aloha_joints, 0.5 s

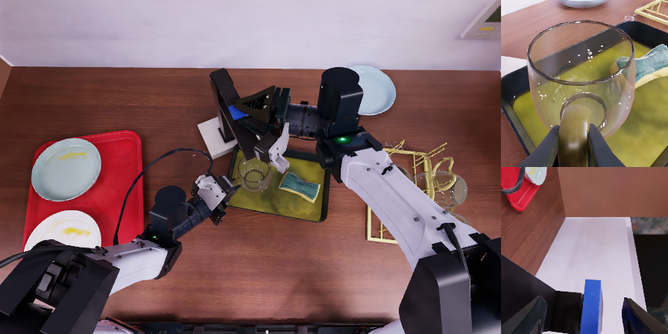R joints 14 108 75 15 -61 -104, 436 20 257, 23 96 -15, 6 14 99, 46. L joints -21 102 24 56 26 13, 341 44 82, 63 -70 -34, -75 -66 -5, 17. Camera 149 -1 707, 36 1 -93, 2 -100 0
[-0.363, 1.784, 0.414, 0.975, 0.448, 0.235, 0.18, 0.238, 1.884, 1.317, 0.262, -1.062, -1.810, 0.49]

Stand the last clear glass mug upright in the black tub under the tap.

[-0.366, 1.847, 0.418, 1.014, 0.422, 0.238, 0.00, 0.247, 1.881, 1.316, 0.280, -1.036, -1.798, 0.48]
